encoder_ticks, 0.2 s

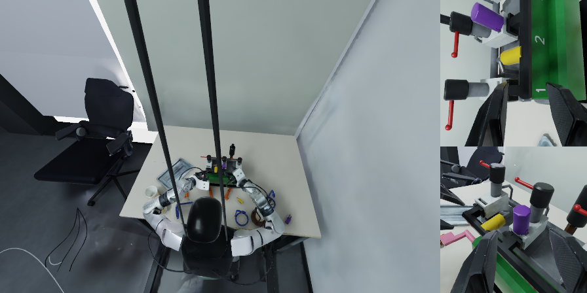R joints -44 -63 15 -21 65 29 7, 354 -67 237, 71 69 -15, 70 -69 16, 44. L joints -57 65 -34 -33 -3 34 -36, 336 48 200, 69 -57 -44, -54 -1 -84, 35. Camera -124 -46 1026, 63 4 -77, 9 -100 2
1542,1333,2224,1810,2793,2383,2130,44,1401,2784,1666,1672,2011,2439,1642,35

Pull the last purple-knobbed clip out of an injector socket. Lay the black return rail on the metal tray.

1444,1414,2296,1886,2746,2413,2108,44,1351,2709,1596,1752,2064,2438,1650,36
